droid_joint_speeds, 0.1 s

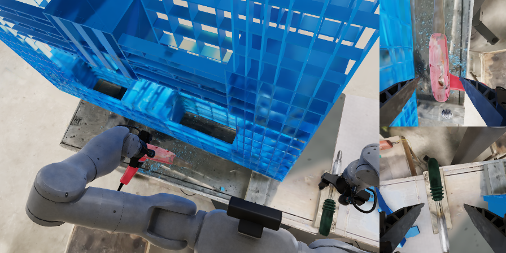R joints 54 -29 -75 -122 0 -38 53, 246 -246 118, -21 14 -97, 21 97 10, 82. L joints 78 41 -34 -123 -17 -3 -27, 222 460 112, 20 3 -98, -98 6 -20, 83. Camera -2 12 1179, 32 26 -91, 30 -94 -16

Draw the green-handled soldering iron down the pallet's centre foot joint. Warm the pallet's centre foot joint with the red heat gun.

[0.06, -0.16, -0.11, 0.00, -0.07, -0.05, -0.08, 0.01, 0.00, 0.00, 0.00, 0.00, 0.00, 0.00, 0.00, 0.00]
